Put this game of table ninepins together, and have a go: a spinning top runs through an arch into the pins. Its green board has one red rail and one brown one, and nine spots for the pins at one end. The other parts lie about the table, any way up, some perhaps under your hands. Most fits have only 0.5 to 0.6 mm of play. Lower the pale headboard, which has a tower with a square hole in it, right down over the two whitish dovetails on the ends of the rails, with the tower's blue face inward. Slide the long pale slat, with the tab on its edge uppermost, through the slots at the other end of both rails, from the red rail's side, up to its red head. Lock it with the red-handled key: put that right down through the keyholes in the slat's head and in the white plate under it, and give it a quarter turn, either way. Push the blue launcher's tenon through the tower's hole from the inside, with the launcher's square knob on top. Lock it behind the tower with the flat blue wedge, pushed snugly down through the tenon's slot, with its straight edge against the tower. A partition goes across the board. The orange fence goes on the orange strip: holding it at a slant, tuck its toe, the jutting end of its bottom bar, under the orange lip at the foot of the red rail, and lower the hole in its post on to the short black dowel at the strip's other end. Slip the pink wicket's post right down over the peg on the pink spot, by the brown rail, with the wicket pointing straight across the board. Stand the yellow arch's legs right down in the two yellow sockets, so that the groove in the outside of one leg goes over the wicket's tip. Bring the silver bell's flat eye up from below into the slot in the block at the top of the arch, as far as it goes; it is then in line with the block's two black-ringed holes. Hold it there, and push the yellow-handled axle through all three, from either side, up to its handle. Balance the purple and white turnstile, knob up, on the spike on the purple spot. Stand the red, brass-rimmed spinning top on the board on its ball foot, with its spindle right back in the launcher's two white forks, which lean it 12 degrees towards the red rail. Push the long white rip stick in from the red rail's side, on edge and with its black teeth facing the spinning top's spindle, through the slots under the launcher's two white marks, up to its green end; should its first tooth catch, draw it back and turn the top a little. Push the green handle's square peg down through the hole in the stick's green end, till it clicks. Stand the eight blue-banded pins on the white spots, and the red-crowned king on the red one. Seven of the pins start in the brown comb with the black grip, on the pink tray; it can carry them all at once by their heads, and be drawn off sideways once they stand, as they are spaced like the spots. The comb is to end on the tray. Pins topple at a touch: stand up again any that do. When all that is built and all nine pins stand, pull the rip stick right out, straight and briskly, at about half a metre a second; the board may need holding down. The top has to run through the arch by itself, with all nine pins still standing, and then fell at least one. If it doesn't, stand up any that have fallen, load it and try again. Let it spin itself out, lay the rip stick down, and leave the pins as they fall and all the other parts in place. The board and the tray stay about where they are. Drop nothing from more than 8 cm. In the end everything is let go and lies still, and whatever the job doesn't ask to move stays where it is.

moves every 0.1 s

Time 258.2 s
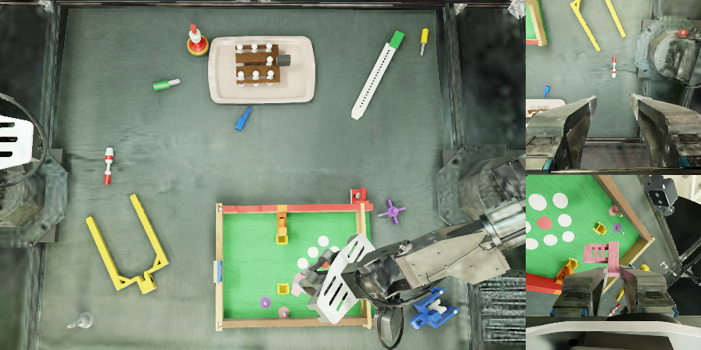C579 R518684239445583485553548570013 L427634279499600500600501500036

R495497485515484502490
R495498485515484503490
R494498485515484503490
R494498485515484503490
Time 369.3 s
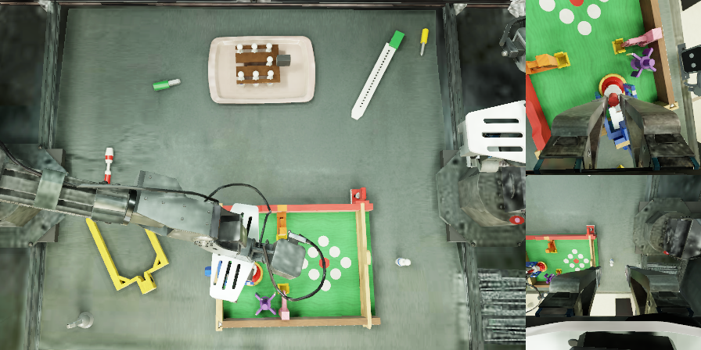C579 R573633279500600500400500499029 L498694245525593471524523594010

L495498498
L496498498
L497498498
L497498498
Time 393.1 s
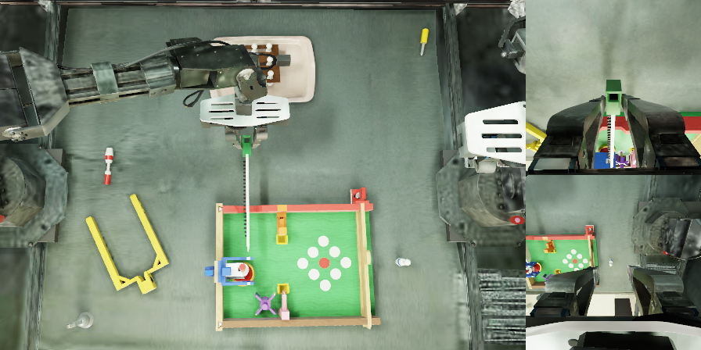C579 R573633279501600500400501499035 L494700301503596473400502496015

L500500494
L500501495
L500500496
L500500497
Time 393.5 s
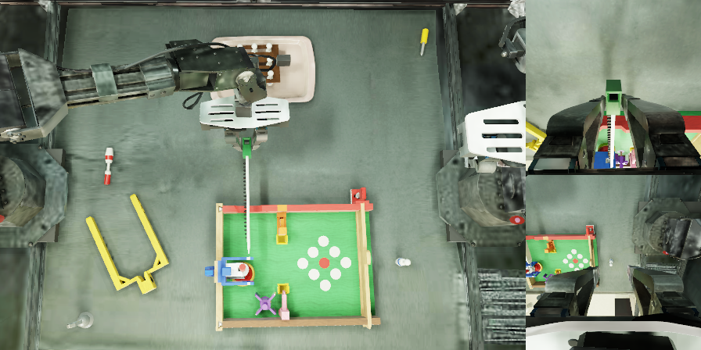C579 R573633279501600500400501499035 L494700300504596473400502496015

L500500497
L500500498
L501500498
hold
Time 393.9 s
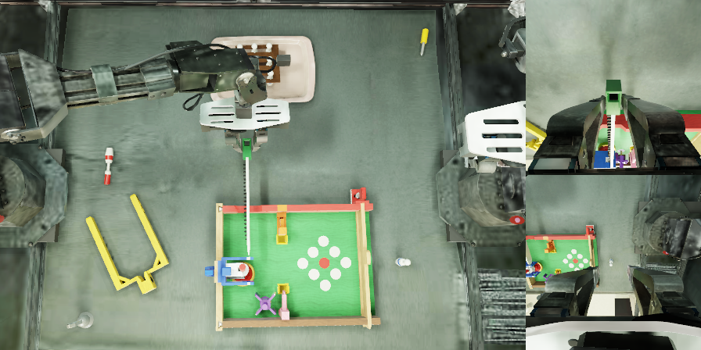C579 R573633279501600500400501499035 L494700299503596473400502496015

hold
L500500499
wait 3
L500501496
L500500494
L499500492
L499500490
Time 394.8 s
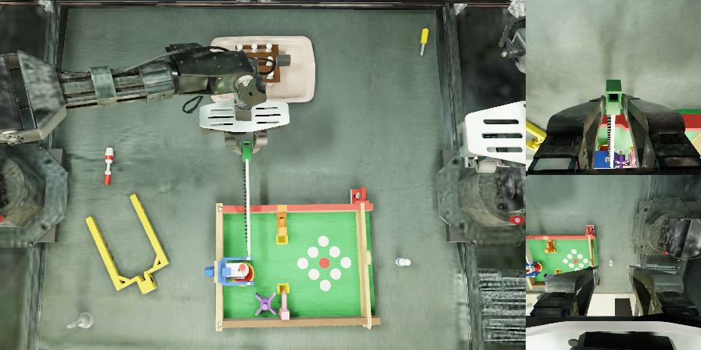C579 R573633279501600500400501499035 L494700298504596473400502495015

L500500490
L501500487
L501500484
L500500486
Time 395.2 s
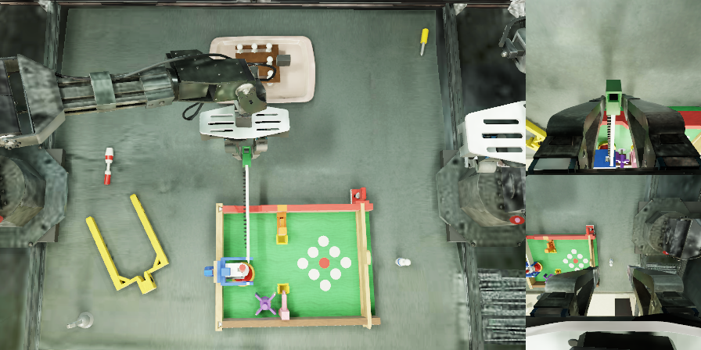C579 R573633279501600500400501499035 L494700295503596473400502496015

L501499491
L500499492
L500499493
L500500492
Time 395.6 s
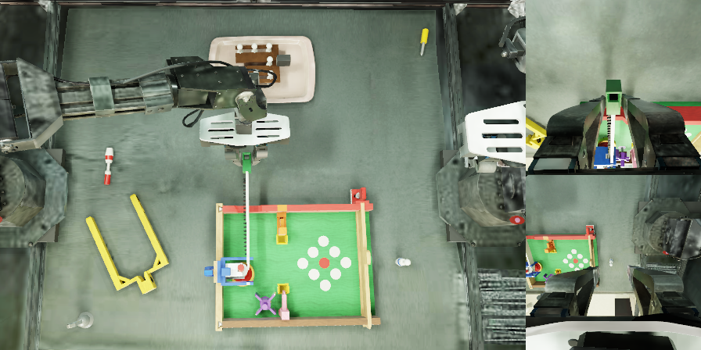C579 R573633279501600500400501499035 L494700292503596473400502496015

L500500492
L500500494
L500500497
hold
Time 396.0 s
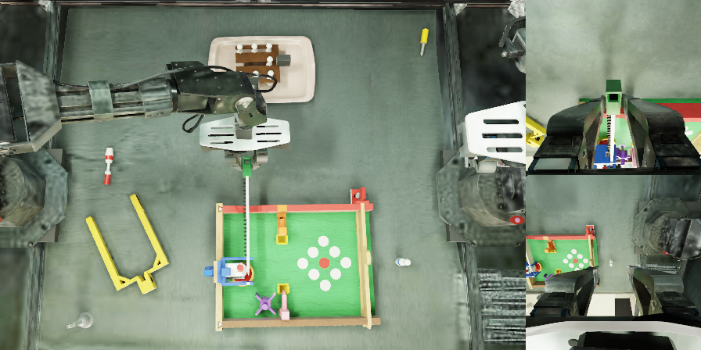C579 R573633279501600500400501499035 L494700290503596473400502496015

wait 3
L500500497
L500500494
L500500493
L500500495
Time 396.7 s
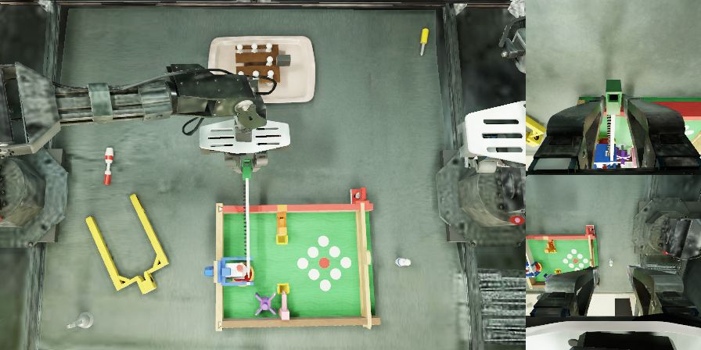C579 R573633279501600500400501499035 L494700289503596473400502496015

L500500497
L500500497
L500500498
L501499498
L501499497
L500500498
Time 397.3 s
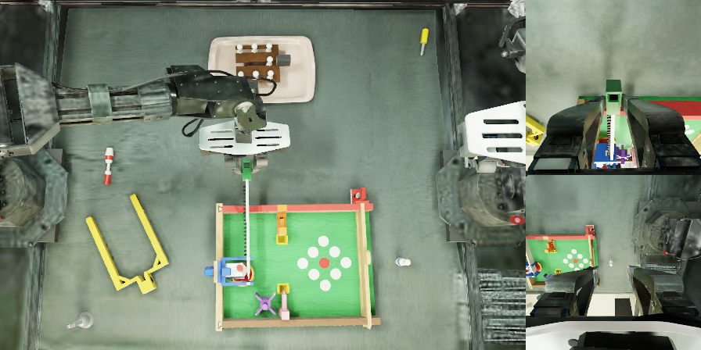C579 R573633279501600500400501499035 L494700289503596473400502496015

L500500498
L500499499
hold
L500500500
hold
L500500497
L500500494
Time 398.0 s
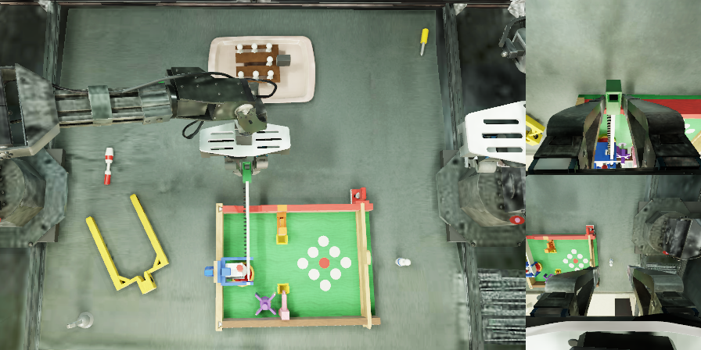C579 R573633279501600500400501499035 L494700288503596473400502496015

L500500491
L500500491
L500500493
L500501493
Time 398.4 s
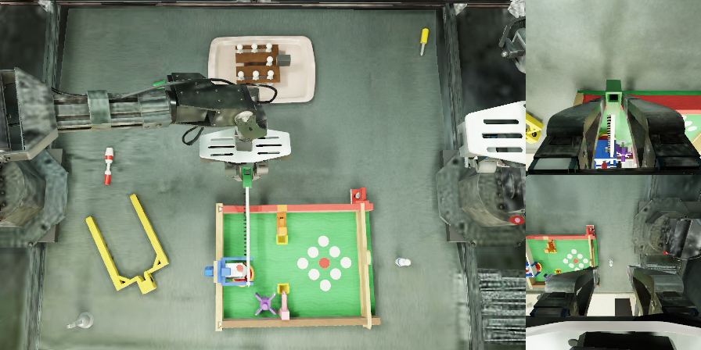C579 R573633279500600500400501499035 L494700285503596473400502496015

L500500492
L500500490
L500501489
L500501487
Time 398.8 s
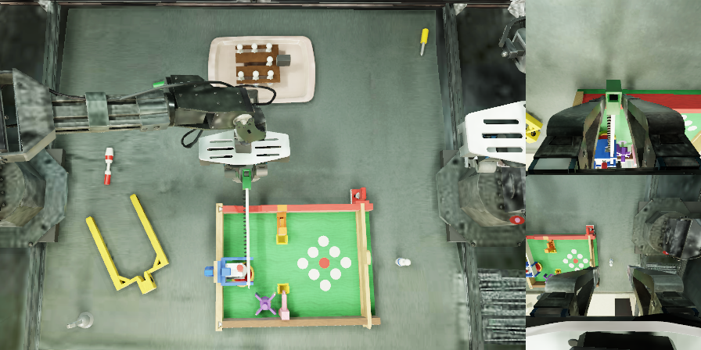C579 R573633279500600500400501499035 L494700285504596474400502495015

L501501486
L500500500500500500490
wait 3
L502502499
L504504500
L505505502498500500490
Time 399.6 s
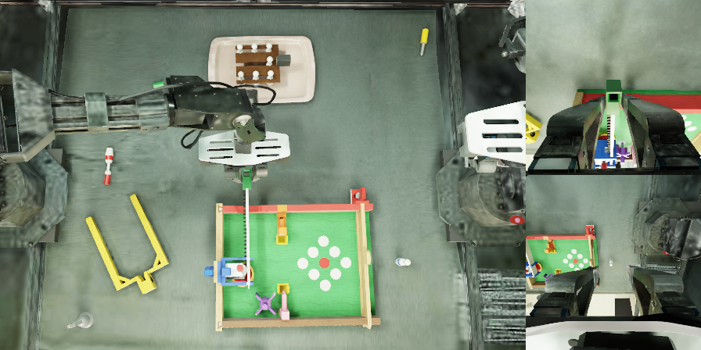C579 R573633279500600500400500499035 L494700285504596474400503495015

L503506499498501501490
L501507497
L499508495499501502490
L499508494
L499505493
L500502493500501500490
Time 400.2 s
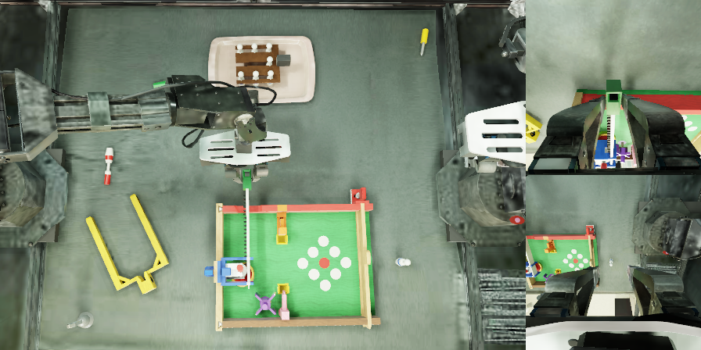C579 R573633279500600500400500499035 L494700284503596473400502495015

L500499492
L500499492
L500499491
L500499492
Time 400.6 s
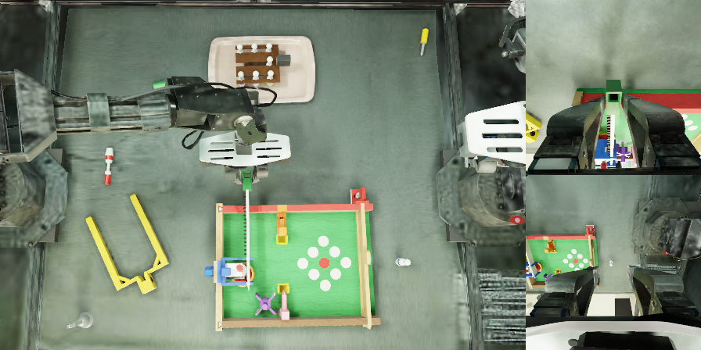C579 R573633279500600500400500499035 L494700284503596473400502496015

L501499491
L500500490
L500500490
L501500491
L501500490
L500501490
L500501491
L500500500500500500490
L500500500
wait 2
L499503498
L499505497500501501490
L498508496499502502490
L498510495499502502490
L499507494
L500504493499502500490
L500501491
L500500490499502500490
L500500487
L500500485
L500500482
L499501479
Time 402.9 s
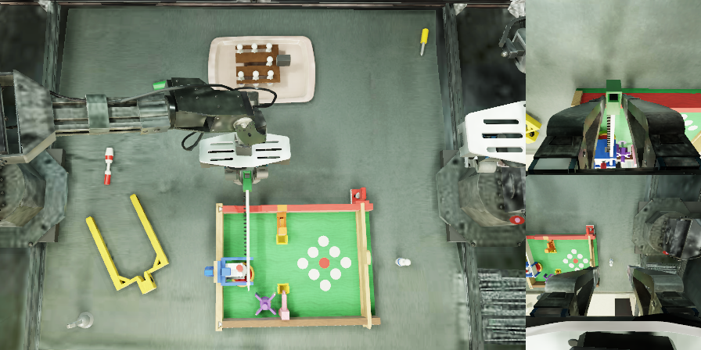C579 R573633279500600500400500499035 L494700283504596474400503495015

L500500500500500500490
L500500500
L499500508
L501500511
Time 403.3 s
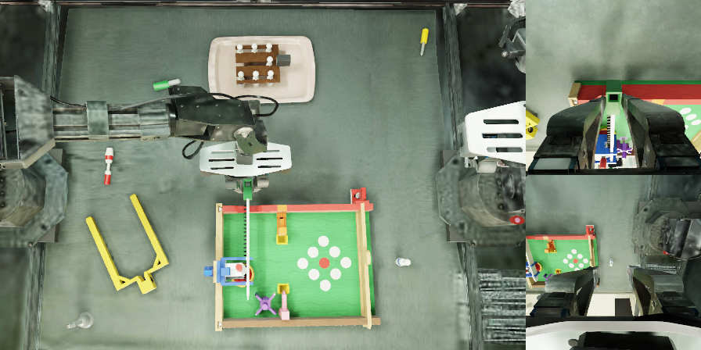C579 R573633279500600500400500499035 L495700280504596473400503497015

L500500511
L500502509
L499503507
L499503503
L499502501
L500501500
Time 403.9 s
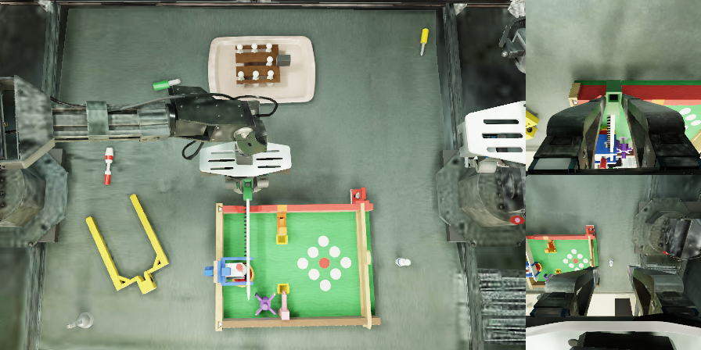C579 R573633279500600500400500499035 L495700280504596473400503496015

L499501498
L499502495
L499502494
L500502491
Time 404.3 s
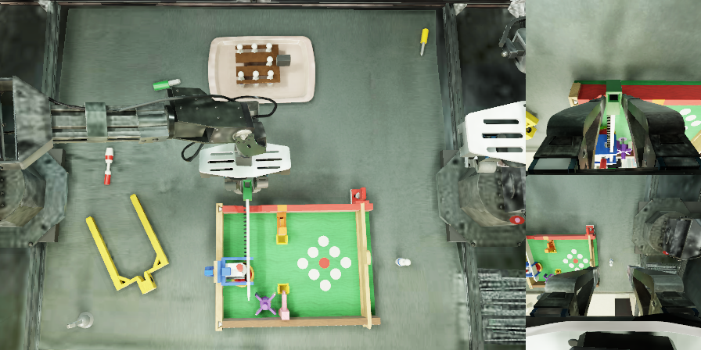C579 R573633279500600500400500499035 L494700279504596474400503495015

L500502489
L500500500
L500500500
L500500503
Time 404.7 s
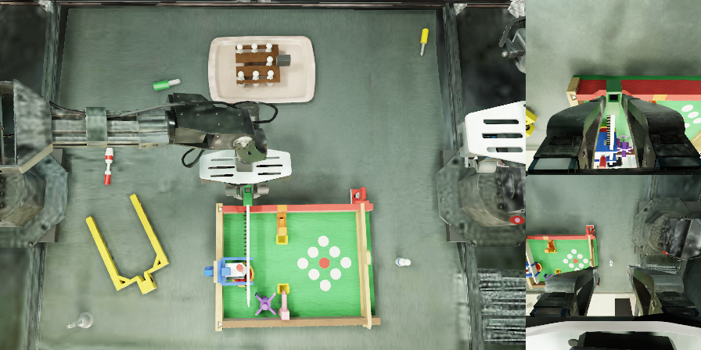C579 R573633279500600500400500499035 L495700277504596474400503496015

L501500504
L500501502
L501501499500501499490
L500501496
L499501494
L500500493
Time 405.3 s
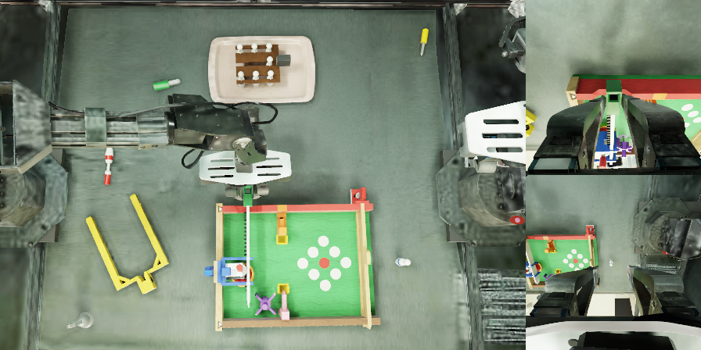C579 R573633279500600500400500499035 L495700276504596473400503496015

L500501491
L499501490
L500500493
L499501493
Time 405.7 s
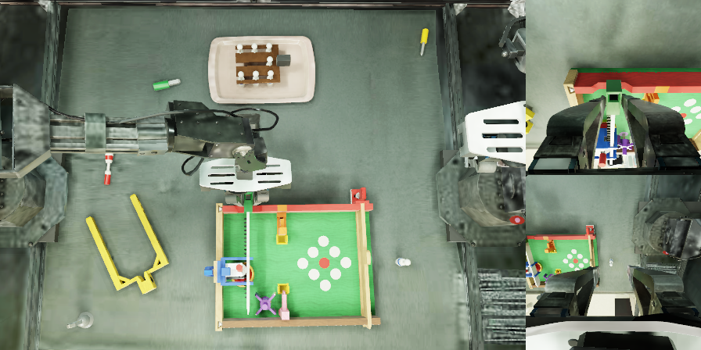C579 R573633279500600500400500499035 L495700273504596473400503497015

L499501493
L499501494
L500501493
L499501493
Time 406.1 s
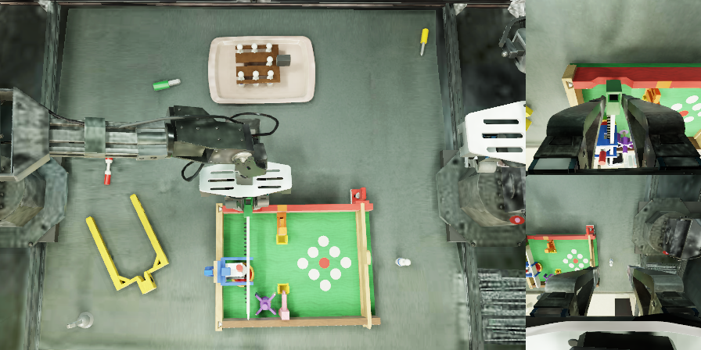C579 R573633279500600500400500499035 L495700271504596473400503497015

L499501494
L499501493
L499502493
L500501494
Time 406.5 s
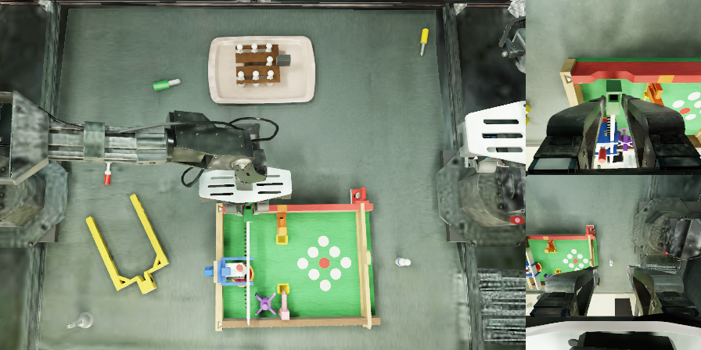C579 R573633279500600500400500499035 L495700269504596473400503497015

L499501493
L499501492
L500501494
L500501493
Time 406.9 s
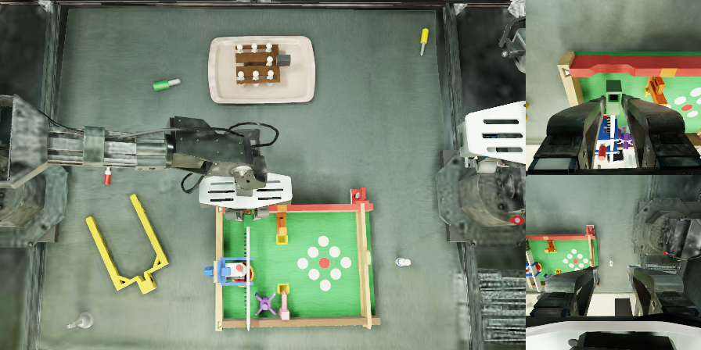C579 R573633279500600500400500499035 L495700267504596473400503496015

L500501492
L500501493
L500501493
L500501492
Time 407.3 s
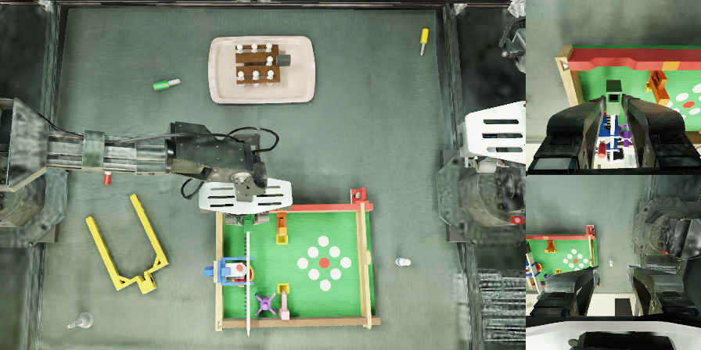C579 R573633279500600500400500499035 L495700264504596473400503497015

L500501494
L502501493
L503501493
L503501494
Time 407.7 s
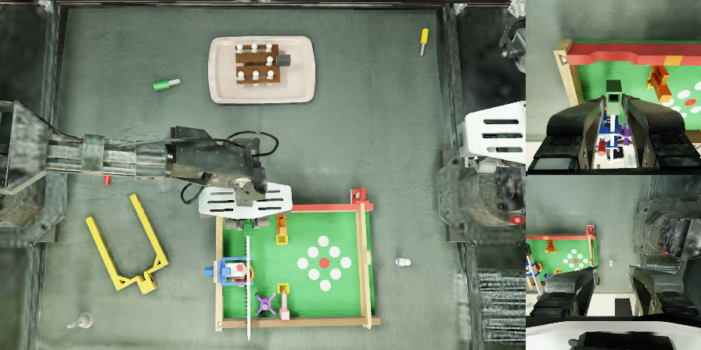C579 R573633279500600500400500499035 L495699262504596473400503496015

L503501491
L503502492
L503502494
L503502494
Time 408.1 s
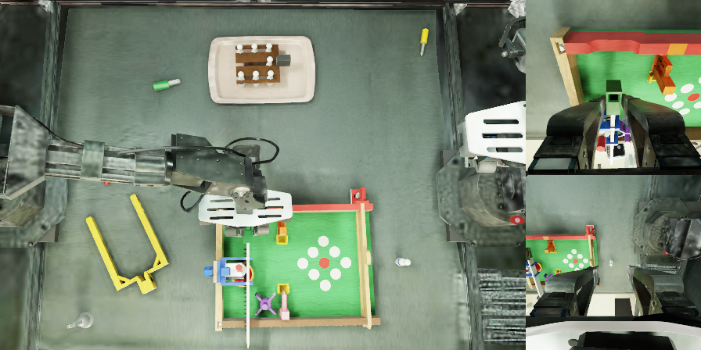C579 R573633279500600500400500499035 L495699259504596473400503497015

L503502494
L503502494
L503502493
L502502492
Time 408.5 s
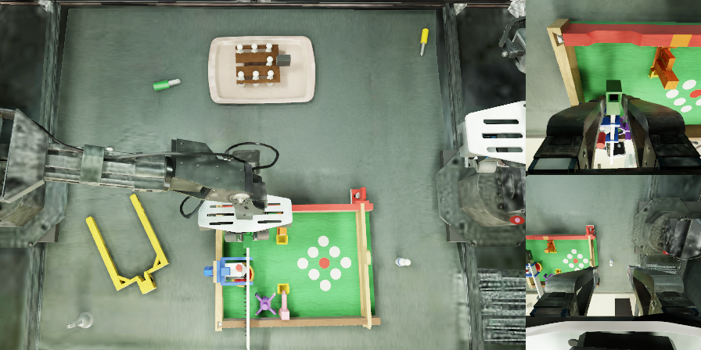C579 R573633279500600500400500499035 L495699257504596473400503497015

L502503494
L502502495
L502503495
L502502496
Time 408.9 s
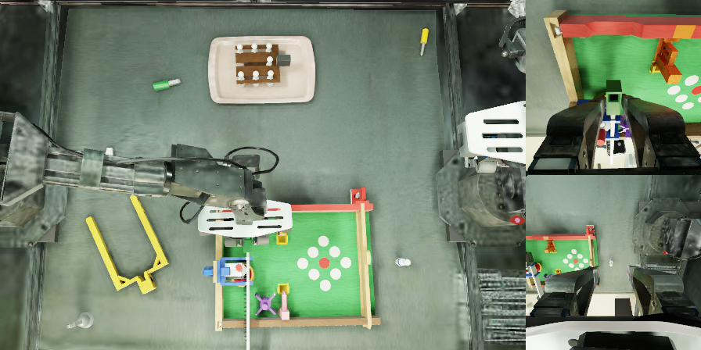C579 R573633279500600500400500499035 L495699255504596473400503496015

L501503496
L502502498
L502502499
L502502500
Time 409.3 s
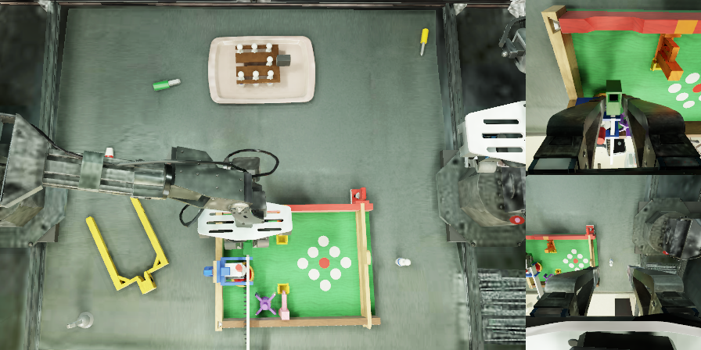C579 R573633279500600500400500499035 L495699254504596473400503497015

L502502500
L502503501
L502503500
L502502500
L501502501
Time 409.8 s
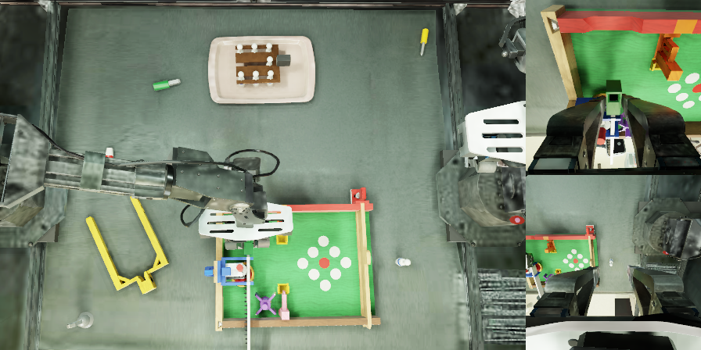C579 R573633279500600500400500499035 L495699254504596473400503497015

L501501501
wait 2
L501500500
hold
L500500498
L500500498
L500500498
L500500498
L500500498
L500500497
L500500497
L500500497
hold
L500500498
L500500498
L500500498
L500500498
L500500498
L500500498
L500500498
L500500497
L500499498
L500498498
L499499498
L499499498
L499499498
L499498498
L499498498
L499498498
L499498498
L499498498
L499498498
L499498498
L499498498
L499498498
L499498498
L499498499
L499498499
L499497498
L499497498
L499497498
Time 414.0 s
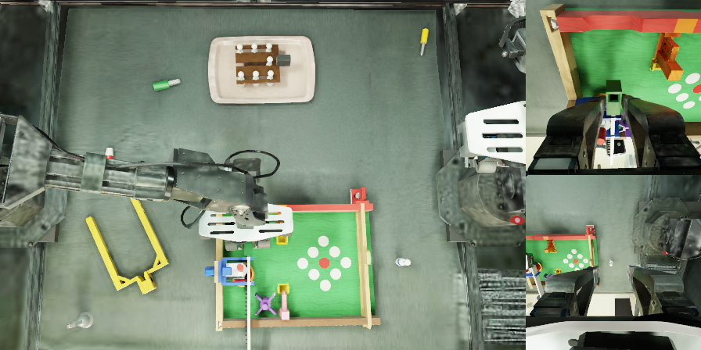C579 R573633279500600500400500499035 L495700253504596474400503497015

L499497499
L500497502
L500496502
L500496502
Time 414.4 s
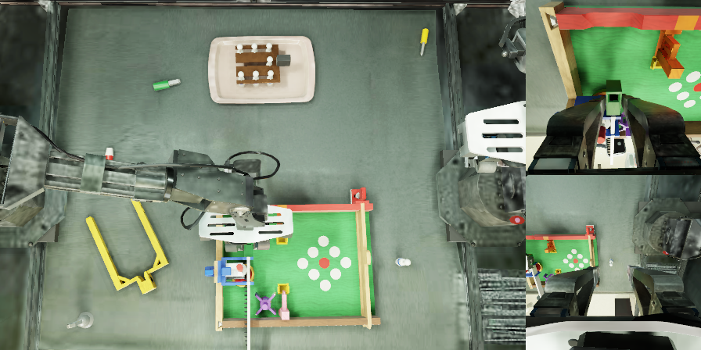C579 R573633279500600500400500499035 L495699253504596474400503497015

L500496502
L501497502
L501497502
L501498502
L501497502
L501498501
L501498501
L501498501
L501499501
L502499502
L502499501
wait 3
L501500502
L500500504
L500501504
L500500504
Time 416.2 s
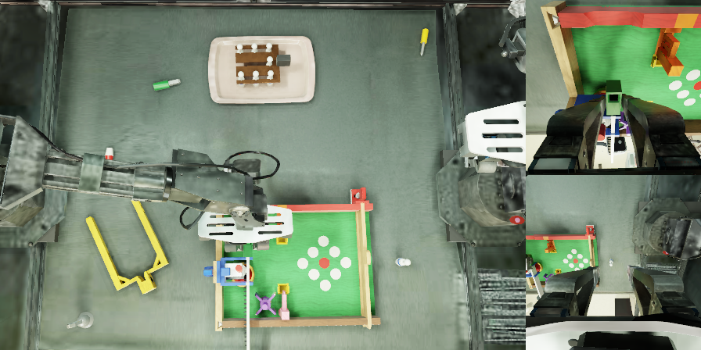C579 R573633279500600500400500499035 L495699253504596473400503497015

L500501504500499500521
L500501504500499500521
L499501504500500500517
L499504505
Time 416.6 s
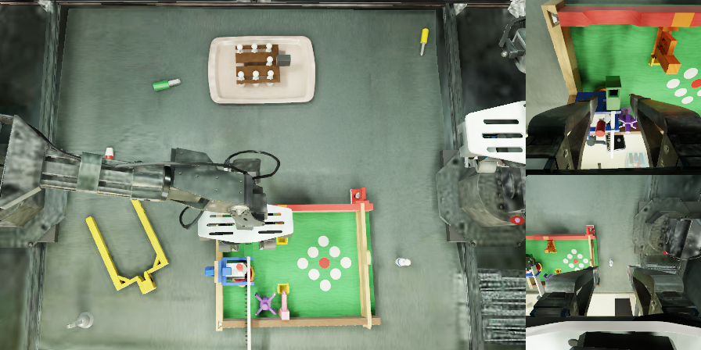C579 R573633279500600500400500499035 L495698253505596473400504497035

L499504504
L498503503
L498503501
L498503500
L498503500
L498503500
L498503500
L498503500
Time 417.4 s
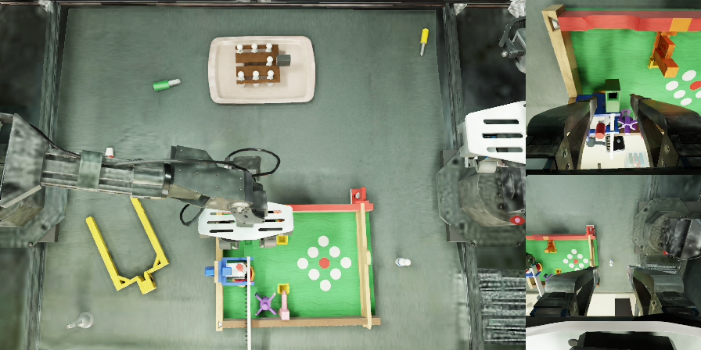C579 R573633279500600500400500499035 L495698254505596473400504497035

L499502500
hold
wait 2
L501487505500499500500
L501474509500498501500
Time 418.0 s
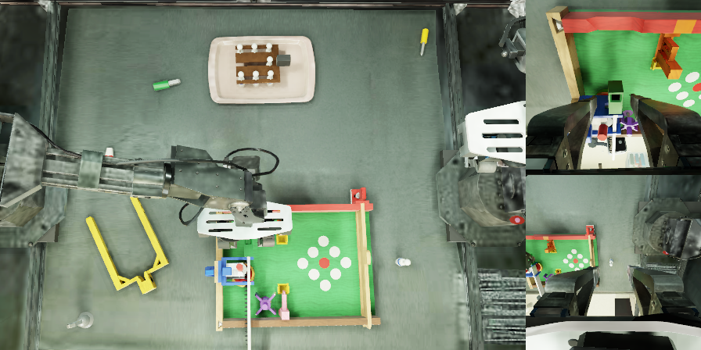C579 R573633279500600500400500499035 L494698255503596473400502497035

L499471528501503497500
L497472545502509493500
L495481559503514489500
L491489564504516489500
